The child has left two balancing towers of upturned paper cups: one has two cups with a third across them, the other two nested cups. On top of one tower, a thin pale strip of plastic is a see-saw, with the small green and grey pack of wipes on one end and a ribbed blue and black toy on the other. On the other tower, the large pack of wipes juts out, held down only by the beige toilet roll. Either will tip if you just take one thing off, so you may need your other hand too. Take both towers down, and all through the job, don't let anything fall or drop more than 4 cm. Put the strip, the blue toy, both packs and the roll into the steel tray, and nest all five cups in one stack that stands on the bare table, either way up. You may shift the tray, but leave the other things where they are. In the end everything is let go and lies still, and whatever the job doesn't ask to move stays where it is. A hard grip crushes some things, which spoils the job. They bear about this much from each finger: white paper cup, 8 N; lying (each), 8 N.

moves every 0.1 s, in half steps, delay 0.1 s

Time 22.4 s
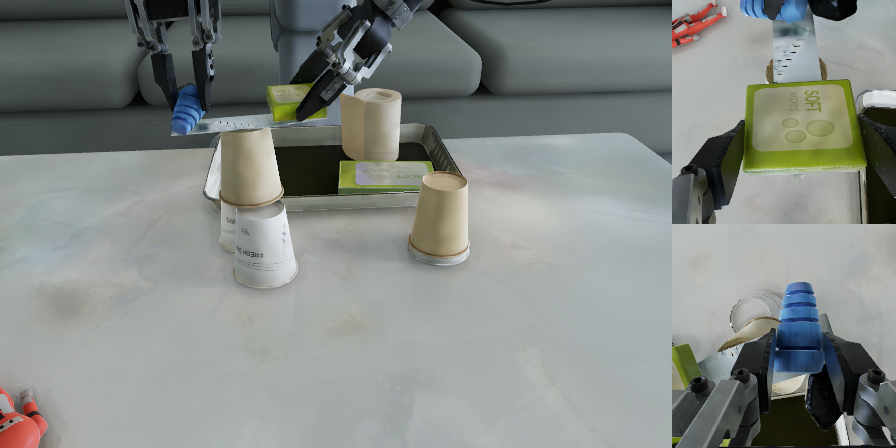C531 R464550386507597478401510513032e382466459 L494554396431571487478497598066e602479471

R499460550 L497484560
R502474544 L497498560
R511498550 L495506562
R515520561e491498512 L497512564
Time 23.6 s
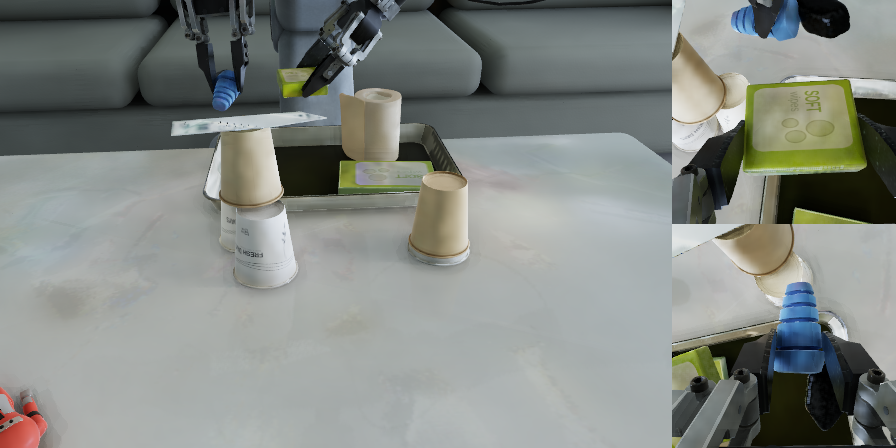C531 R468554415506597477401510513032e377467467 L494558426431571487479498598066e613478488

R517558553 L498564536
R513558551 L501568528
R508564538 L501572520
R505572524 L503576510
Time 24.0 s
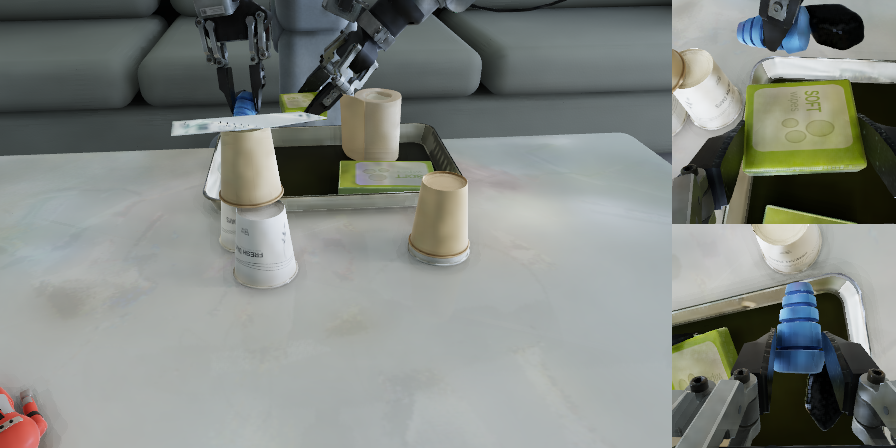C531 R472565425507597477401510512032e379473470 L494570433430571487479497598066e611482491

R501574520 L502572506
R497574512 L504576506
R496578506 L502578504
R494564502 L502566506
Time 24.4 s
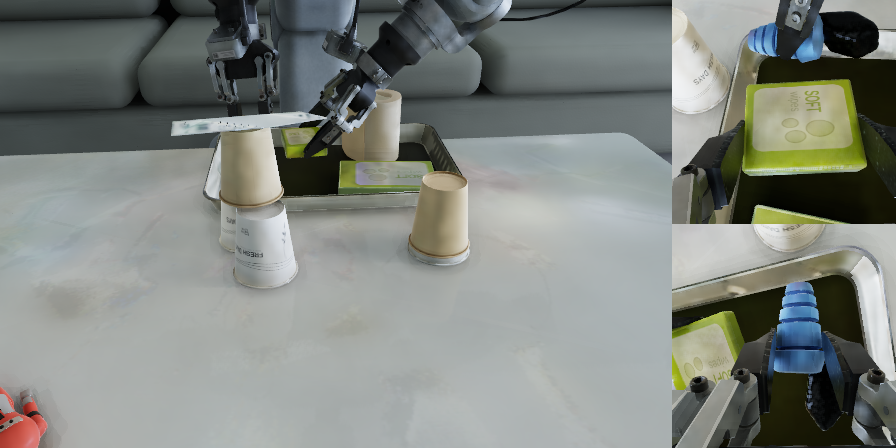C531 R473578428508597477401511512032e381478471 L493583433430570487479497598066e607486491

R494554504 L504556506
R496548500 L502550504
R496540502500498500500 L502542506500502498500
R496528502e505514512 L502532506e484516507
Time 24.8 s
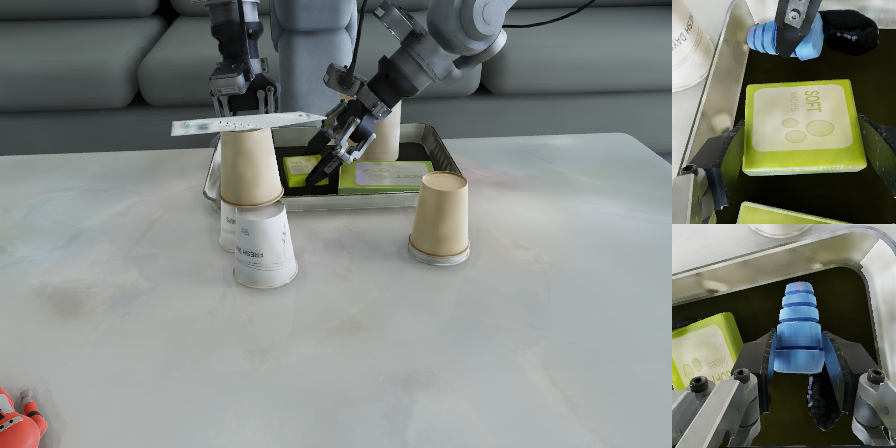C531 R473588428508597477401510512032e384481472 L494593434430571487479497598066e603490491

R498518502e505512512 L500518504e488512509
R500512502 L498510502
R500506500500500500516 L498506502500500500514
R500504500500500500516 L498506504500502500514
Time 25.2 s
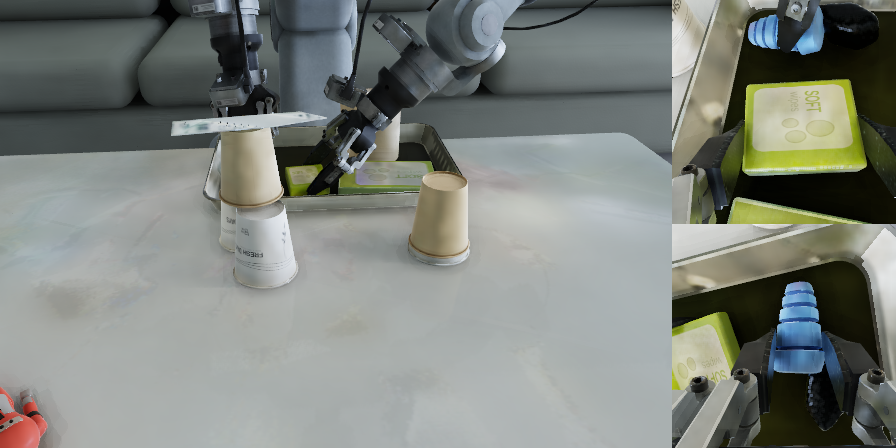C531 R472591428507597477401510511033e384483473 L494596434431571488480498598067e601492491

R502502500500500500513 L500504504500502500511
R502500500 L500500504
R500480500 L506482504
R500460500 L514464505
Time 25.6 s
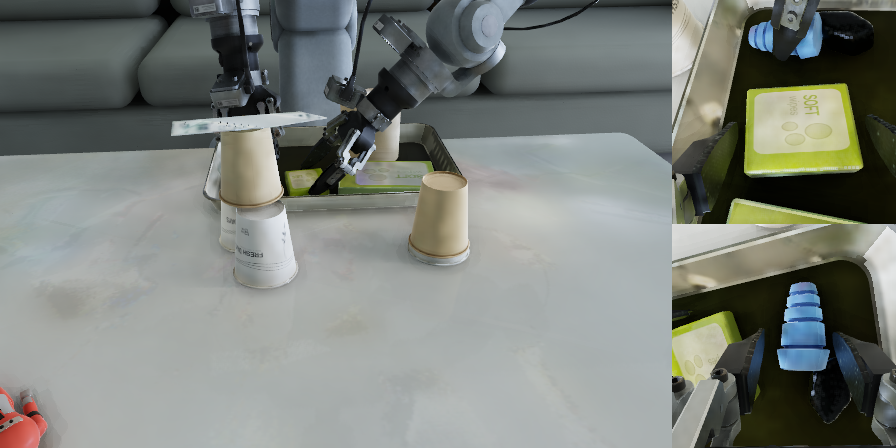C531 R472591428507597478401510511047e384482473 L494596434431571488481497598079e602491492

R504428498 L516432503
R506410498 L512408503
R506400498 L504388502
R508400500e480480505 L502382502
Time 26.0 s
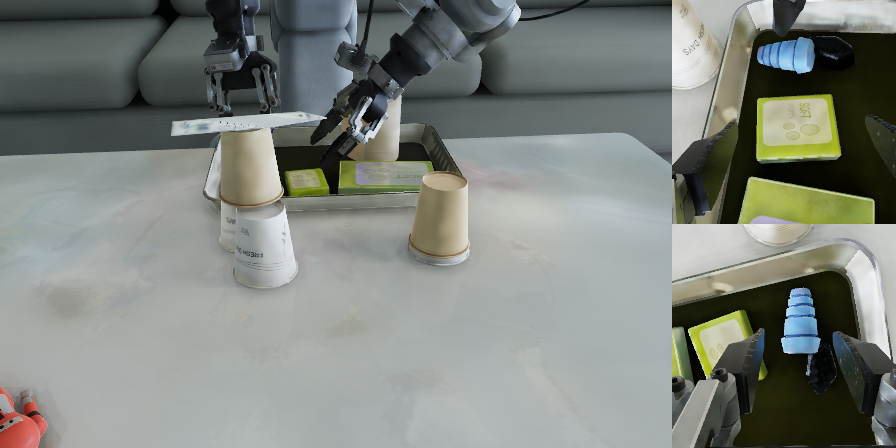C531 R471578428507597478401509512047e381479473 L498583435431572488480497598079e609485493

R508438500e490492506 L496424502e521480517
R508476500 L494470500e505500512
R500500504 L496500506
L500504506
